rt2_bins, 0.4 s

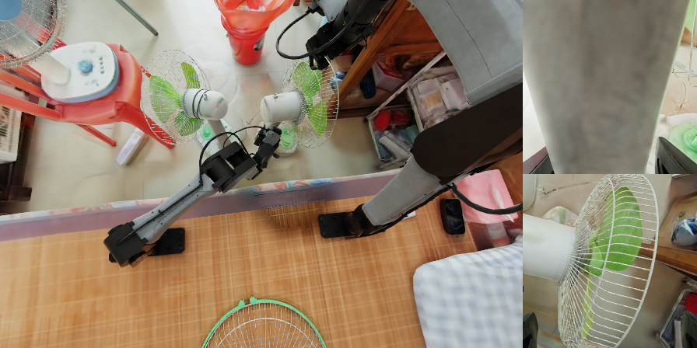R 435 -221 534, 31 -2 -95, 49 -85 18, 91. L 427 -111 142, 93 -32 -19, -36 -90 -23, 57. Camera 61 0 901, 20 -7 -98, -9 -99 5

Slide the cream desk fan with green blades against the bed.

0 128 128 128 128 128 128 15 128 129 124 128 128 128 209
